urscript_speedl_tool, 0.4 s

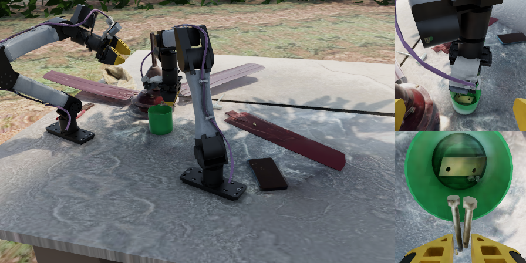R -101 593 1320, 0 100 1, 23 -1 97, 11. L -262 422 1350, 91 42 -4, -4 -1 -100, 93. Camera 711, 0 48 88, 100 1 0

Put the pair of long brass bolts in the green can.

speedl(in_tool([0.055, 0.003, 0.010, 0.00, 0.01, -0.01]), a=5) # right
rq_move(255) # right
speedl(in_tool([0.000, 0.000, 0.000, 0.00, 0.00, 0.00]), a=5) # left
rq_move(0) # left
